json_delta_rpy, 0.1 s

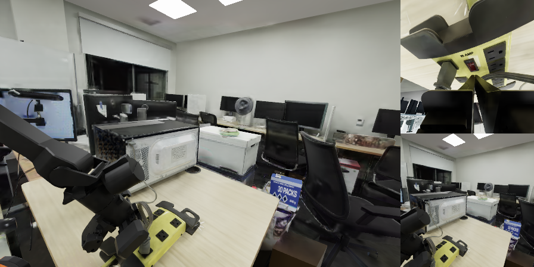R 349 -269 68, 51 -18 -84, 32 95 0, 0. Camera 138 -584 431, 80 55 -24, 58 -81 7

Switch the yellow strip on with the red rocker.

{"arm": {"position": {"x": 0.5, "y": 0.1, "z": -2.2}}}
